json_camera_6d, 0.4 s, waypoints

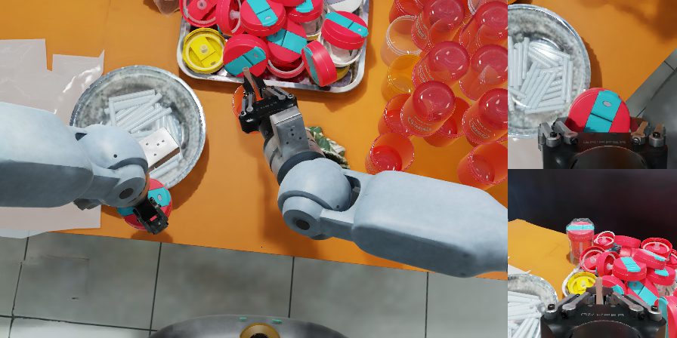R -8 -149 1101, -30 -63 72, 93 -35 9, 9. L -179 58 1118, 0 21 98, 59 79 -17, 81. Camera 1228, 0 -22 -98
{"right": {"position": [-0.008, -0.149, 1.101], "rotation": [-0.196, -0.695, -0.691, 0.933, -0.350, 0.088], "gripper": 0.009}, "left": {"position": [-0.179, 0.058, 1.118], "rotation": [0.808, -0.575, 0.126, 0.589, 0.790, -0.172], "gripper": 0.081}}

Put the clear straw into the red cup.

{"right": {"position": [-0.007, -0.145, 1.127], "rotation": [-0.199, -0.692, -0.694, 0.931, -0.355, 0.087], "gripper": 0.000}, "left": {"position": [-0.179, 0.058, 1.118], "rotation": [0.807, -0.578, 0.124, 0.591, 0.788, -0.174], "gripper": 0.068}}
